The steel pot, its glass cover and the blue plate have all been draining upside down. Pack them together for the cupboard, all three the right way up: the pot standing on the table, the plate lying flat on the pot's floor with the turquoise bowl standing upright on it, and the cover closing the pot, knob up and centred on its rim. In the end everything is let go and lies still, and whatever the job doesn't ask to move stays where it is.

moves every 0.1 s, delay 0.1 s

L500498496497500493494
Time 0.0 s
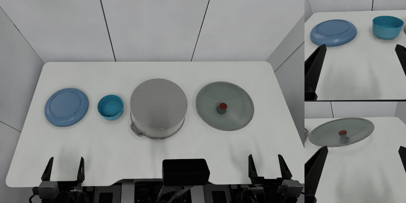C563 R595657279501496600600501499098 L429660277498502600600503502097

L500496492493499486494
L500492492493499483490
L500492494492498483493
L501495498491498484490
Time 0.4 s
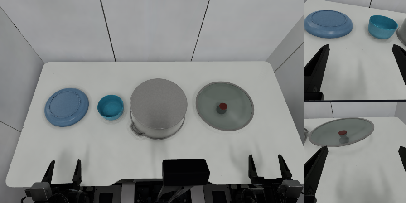C563 R595657279501496600600501499098 L429659275498509600599486503088

L501496501491498484493
L502498505491498484490
L503499507491498484493
L504501510490499484491
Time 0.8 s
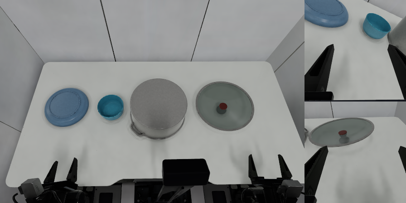C563 R595657279501496600600501499098 L429657275499521598591460509074

L505502512489499484493
L508504515489500484490
L509504518489500484493
L510507520488500484491
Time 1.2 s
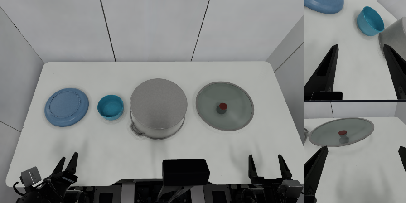C563 R595657279501496600600501499098 L432658280505533594579441516062

L513508522488501485493
L517511524487501485490
L523514524486503486493
L535518521485510488490
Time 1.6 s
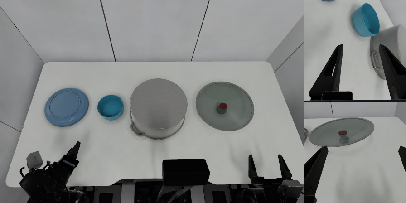C563 R595657279501496600600501499098 L436659288514543589562426526050

L529519521485505489493
L521515514489504493500
L523516511490504495493
L529515512489505493494
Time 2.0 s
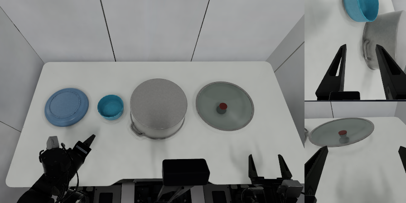C563 R595657279501496600600501499098 L447664295527552581553422533041

L529516511489506494500
L529516509489505495493
L533515507490506494493
L534515506490507495500
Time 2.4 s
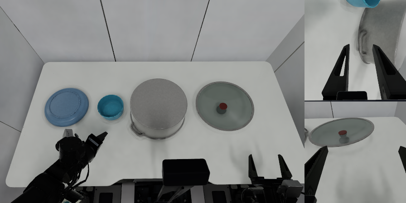C563 R595657279501496600600501499098 L458668299538559572547421540032

L521511504493504498500
L518509502494503499493
L518507500495503498493
L518507500496504498500
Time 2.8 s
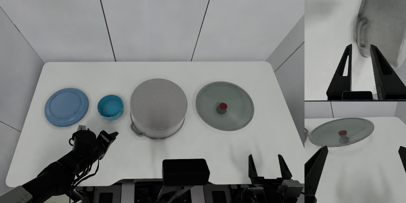C563 R595657279501496600600501499098 L467672301545563563546423544026

L515506500496503498500
L513505500496502499500
L511504500497502499500
L509504500498502499500
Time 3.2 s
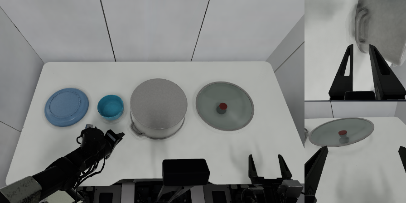C563 R595657279501496600600501499098 L472674301548565559546424546024

L508504500498502499500
L508503500
L508503500498501499500
L506502500
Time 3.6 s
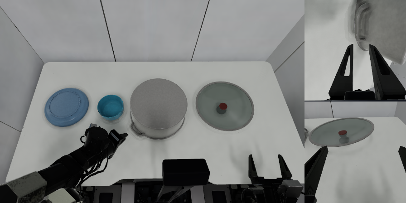C563 R595657279501496600600501499098 L475675300550566556546425547024

L503501501
hold
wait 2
R499503495492500502493 L506510508
R499505489484499504493 L512520515
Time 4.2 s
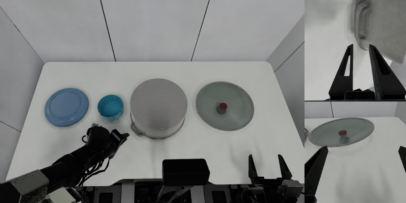C563 R595658279501499600600501499096 L477675301551565556545424547024

R498501489481499504490 L512529515497501501500
R495500492481497504493 L510530513497501502500
R494501497480497504490 L508525511498500502500
R491501500480495504493 L507522509498500502500
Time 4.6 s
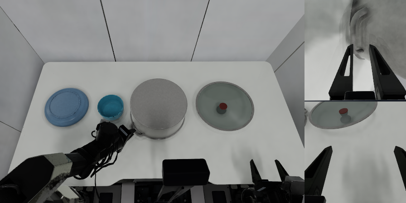C563 R594660275499525597600506499084 L482682308553564556545423546024

R490501503480495504490 L505517506498500502488
R489500505481494505493 L504514505498500502488
R488501507481494505490 L502508503499500501482
R485502508481492505493 L500503502500500500487
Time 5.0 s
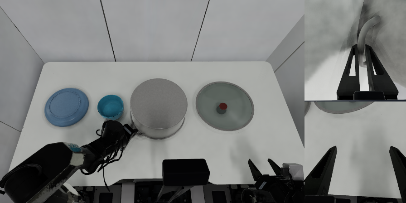C563 R589661276489549587599513505072 L484688310552566554546425547011

R486503511480494506490 L497500494500507500492
R485503512481494506493 L494499487500515500492
R484504513481493506490 L493499482500518500492
R479505512482489506493 L493499481500518500491
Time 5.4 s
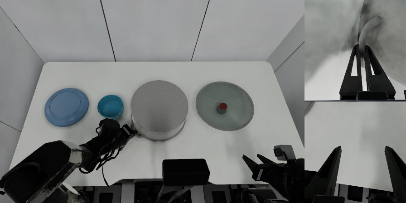C563 R583662280477568570597523509059 L484688308559566547552425541009

R481507514481492507491 L494499484500518500492
R481508514481494508493 L495499486500518500492
R480509514482494509490 L497499486500518500491
R480510514482493509493 L498499487500517500491
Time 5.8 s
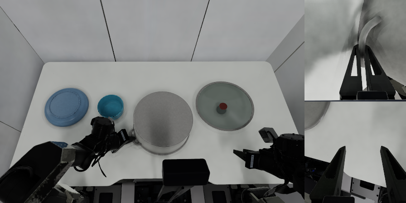C563 R575664284462579548592536513047 L482688301569566530561425526009

R480512514482493509490 L500499487500518500491
R479513514482494509493 L502500488500518500491
R480513512483495508490 L505500490500517499491
R483512510485496507493 L505501492500514500491
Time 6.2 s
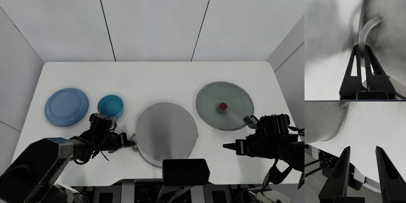C563 R568668289450582527586549511037 L482688296574566513565425511009

R486510508488497506500 L504501494500511500491
R492506505493498503500 L502501496500506500491
R493505504495498503494 L501501497500503500491
R492504503495499504494 L500501498
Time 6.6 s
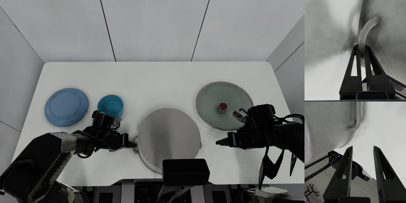C563 R562671292442581511582557506029 L484688294575566503566425501009

R493505503494499503500 L500501498
R493505504495499503500 L500501498
R494504504496499503500 L500501498
R494504503496499503500 L500501498
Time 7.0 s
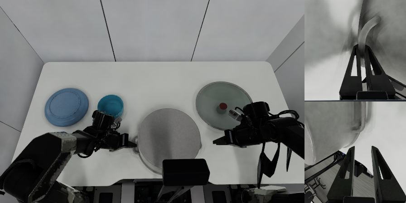C563 R559673293439579504579561503025 L484688294575566503566425501009

R493504503496498503500
R495503503497499502500
R498501502
hold
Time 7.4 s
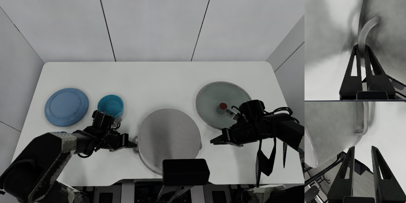C563 R557674294436577500577564501025 L484688294575566502566425501009

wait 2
R492511506500498500500
R487521511500497500500
R490519507499497500500
R491517503
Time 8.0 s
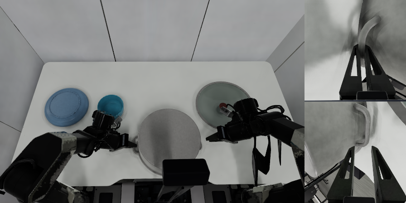C563 R554678297436577500577564504025 L484688294575566502566425500009

R490516503499498499500
R490516502
R492514500
R494511499
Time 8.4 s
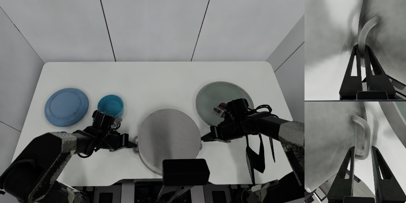C563 R550683299435576498576565505025 L484688294575566502566425500009

R495509498
R495508499
R497506499
R497506499500500500487
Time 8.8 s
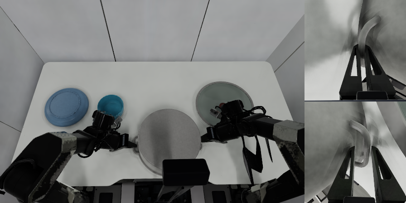C563 R548686299436577498577564505025 L484688294575566502566425500009

R496507498500500500487
R496508498500499500493
R497505498500499500487
R498502498499500500488
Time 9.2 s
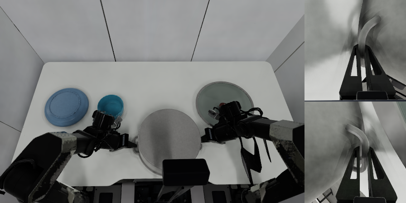C563 R547688299436577498577564505011 L484688294575566502566425500009

R498501498499500501491
R498500499499500501491
R498500498499500501491
R498501498
R498501498
R498501499
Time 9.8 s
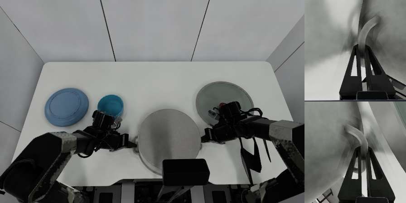C563 R547689299437577499577563505010 L484688294575566502566425500009

R498500499
R498500498
R498501498
R498501499
R498500498
R498501498
R498501498
R498500499
R498500499
R498501498
R498485499502499504491 L500484501502500497491
R497469500504499508491 L500468503505500493491
R498460505511498511491 L501458509512500490491
R498457515520498513491 L503454517520500487491
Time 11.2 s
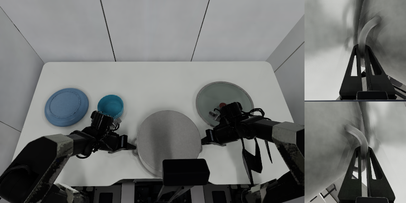C563 R547684296433574496574567506010 L483684292576565501565424500009

R499460514521498513491 L503454517523501486491
R498461512520497513491 L503454515523502487492
R498464509519496512491 L503455514523503488492
R498464509520496511490 L502455515523502488493
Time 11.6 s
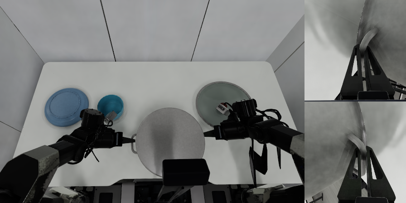C563 R546671301421561510561575526010 L483672296584553514555419480008

R499464507520496510491 L501456514523503489493
R499464506520495510491 L501457511523503490493
R499465506520495510491 L501457511523504490493
R499466505520495510491 L502456510524505489493
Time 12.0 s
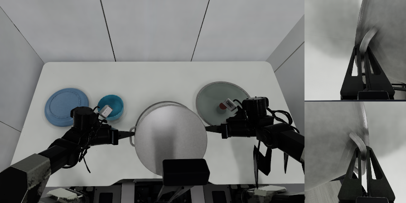C563 R545660303413547517549573547010 L483661300589540522546422457008

R499466504521494509491 L501457509523505490493
R498466502521493509491 L501457507523505491493
R498466501520493509491 L500458506523506491493
R498467500520492508491 L501458506523507491493
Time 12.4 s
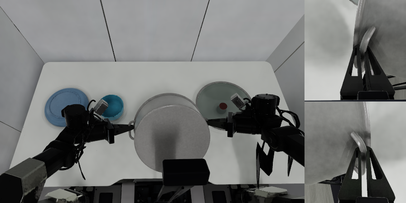C563 R545649306408532521537564568010 L483650302593526525536433435008

R498468499520492508491 L501459506523506492492
R498468499521492507491 L500460505523506493492
R498471498521492506491 L500463504524507494492
R498473497521492506491 L500465504523507495493
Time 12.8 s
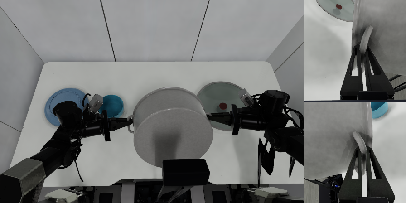C563 R545641307404519519526550583009 L483641303596515522527448419008

R498474497521492505491 L500468504522507495492
R498477497520492504491 L500469503522507496492
R497480498520492504491 L500473503522507497493
R497482498521492504491 L500475503522507497493
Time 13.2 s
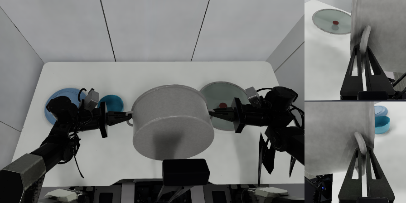C563 R544631307401507513514525596009 L483632304599505515516474405008

R498486498520493503491 L500479502522507497493
R498488498520493502492 L500481502522507498493
R498493498520493501492 L500486501522506499493
R498497498520494501492 L500490501521506499493
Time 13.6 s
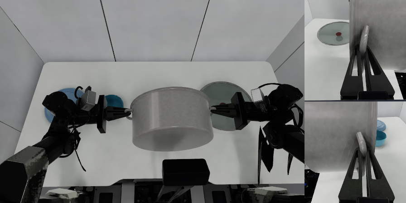C563 R544627307400501505505498600009 L483628305600500507507501400008

R498499498519495500492 L500493500521505499493
R499501497520496499492 L500495499521505500493
R499503498519497499492 L500498499521504500493
R499505498518497499492 L500500499520503500493
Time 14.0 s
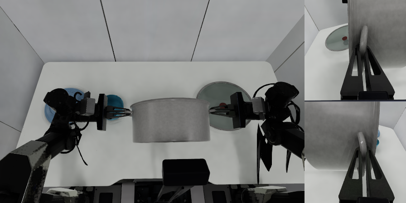C563 R544629306400500499499470595009 L483629305600500501501529404008

R499508498518498499492 L500503499521502500493
R499509498518498499492 L500504498520502500493
R499510498519498499492 L500506498520502500493
R499512498518498499492 L500509497520502500493
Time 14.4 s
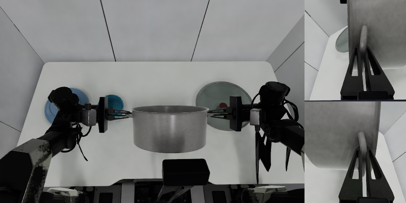C563 R544633306400502497496445583008 L483633305600502499498554416008

R499514498518498498492 L500511497519502500493
R499514498519498498492 L500512497519502500493
R499514498518498498492 L501512496519503501493
R500515497518498498492 L501513496519503501493
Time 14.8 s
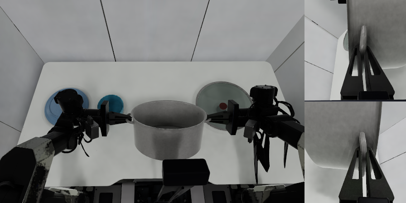C563 R543641305400505496493424565008 L482641303600505498495575434008

R500515496518498498492 L501511496519503501493
R500516496518498497492 L501512496520502502493
R500517495518498497492 L501512496519502502493
R499518495518498497493 L500512496520502502493
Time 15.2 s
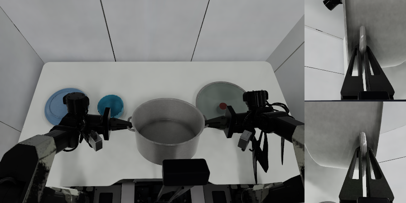C563 R544649303401510495488410542008 L483649301599510497490590457007

R499519493518498495493 L500515495519503504493
R500520493517498494493 L500516495518503506493
R500520493516498492493 L501514498518502507493
R500519494516498492493 L500513499518501507493
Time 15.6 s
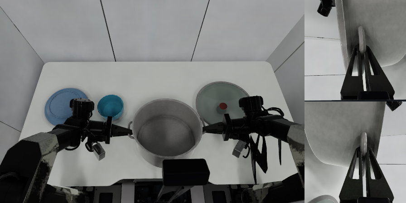C563 R544658301402520496480404518008 L483658298598520497480596480008

R500510496510499495492 L500506500512501504493
R500507496506499496492 L500503501507500503493
R500508497507500496492 L500504502508500503493
R500508497506500496492 L500504502507500502493
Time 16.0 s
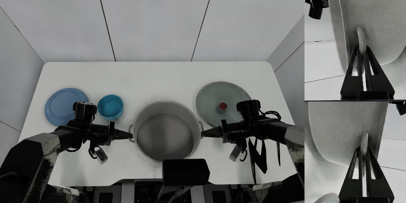C563 R544664299404528497472404507009 L483665297596529498471595492008

R500506498505500497492 L501502502506500501493
R500504499505500497492 L501501503506500501493
R500503499506499498492 L500500503506500501493
R500501500504499499492 L500497504505500500493
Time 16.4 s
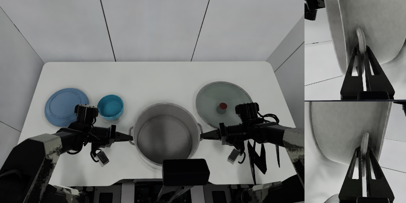C563 R544668298406533498467406503009 L482668296594533499467594496008

R500502500 L501498504503500500493
R500504501502500499492 L501501505
R500504501 L500501505
R500502501 L500500505
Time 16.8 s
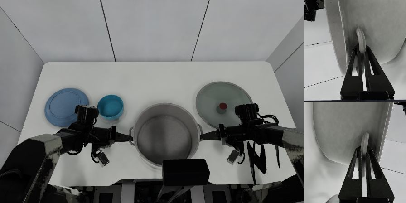C563 R544669298406533498467406501009 L482669296594533500467594499008

L501499504
L501499504
L501499504
L501499504
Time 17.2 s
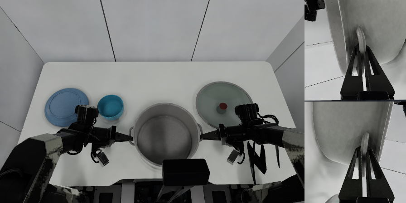C563 R544669298406533498467406501009 L482669296594533499467594499008

L500499504
L501499504
L501499504
L500499504
L500499504
L501499504
L501499504
L500499504
R501500501502500499515 L499499502502499501516
R501500500502500499515 L498499500502499501516
R510497500501506499516 L490495501501493500516
R518493501501512499507 L482490504502488499506
R525490502501517499500 L474487506503482500500
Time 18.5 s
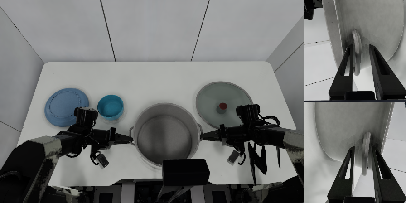C563 R545668298406534502466406502026 L481669294594534503466594496025

R527489503500519499500 L470485507503479500500
R516493512495517498500 L467488509502478501500
R504496520490513497500 L465493512500478502500
R495499528488509497508 L467497513499480502505
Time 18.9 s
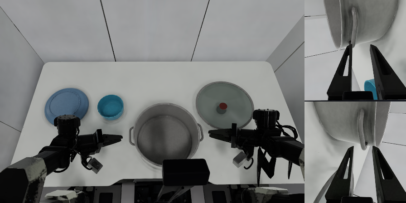C563 R553665301409536522467407517027 L470667296590536527467593486027

R490500535488508498508 L469499512498481502505
R491502530491506498500 L475499510498485501500
R490503529493505499505 L478498509499487501500
R488503533492506500505 L477499510498486502500
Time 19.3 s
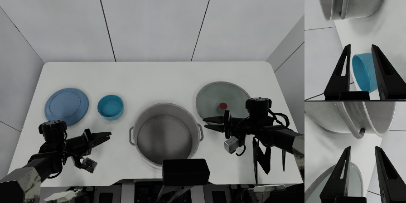C563 R549666313413542525468412536036 L460668299581539543469592475031

R487504536492506499500 L475499510498486502500
R491503524495504499500 L482497508500490501500
R490503524496504500505 L482497510500490501505
R488503530494506500500 L478498510499487502505
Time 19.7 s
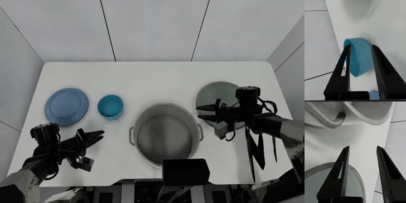C563 R544667324414545526471417547040 L453669301574543552471590466032

R485505535494507500500 L475498511498486502500
R490504524496504500500 L482496509500490502500
R489504524497504500500 L481496509500490502500
R487504530495506501500 L478497510500487502500
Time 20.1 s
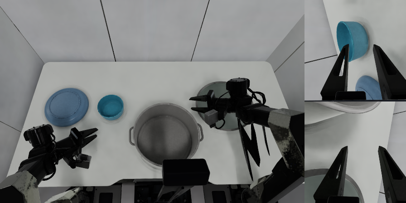C563 R539668334416546529476421556043 L446671303565547559475587459035

R483505534495506501500 L475497511499485502500
R489505524496504500500 L482496508500490502500
R488504523497503501508 L481497508500490502505
R485504528496505501508 L477498509499488502505
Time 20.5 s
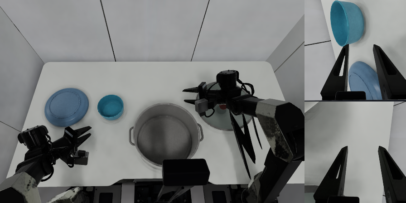C563 R533670345417547531481425563045 L440672305555551566479585452036

R481506533496506501505 L474497510499486502500
R487505522497504501500 L480496509500490502500
R487505522497504501505 L480496509500490502500
R484504528496505501500 L476497510499488502500
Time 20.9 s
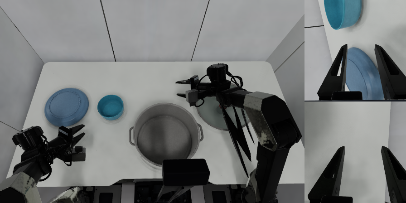C563 R526671354418546533487428569052 L433672306545554571485583446040

R479505532496505502500 L474497511499486503500
R486506522497504501500 L480497509500490502500
R495503510480513508500 L476497510500488502505
R501501503462523517500 L466499512497482503505
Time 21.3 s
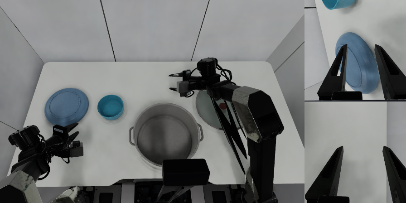C563 R519674363419546535497437577055 L426674308533558574491580441041

R503497502459525519500 L461499514497479504505
R503498502459525519500 L461498514497479503500
R503499502459525519500 L461499513497480503500
R503499502459525519500 L461499513497480503500
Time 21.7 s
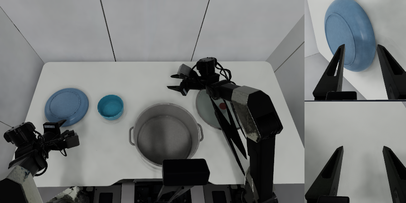C563 R519674363419547536540499592055 L413676312511565575505575434046

R503498501459525519500 L461499513497479503505
R502498501458525519500 L461499513497480503505
R502498501462523518500 L465499513497482503505
R503498502469519515500 L469499512497484503500
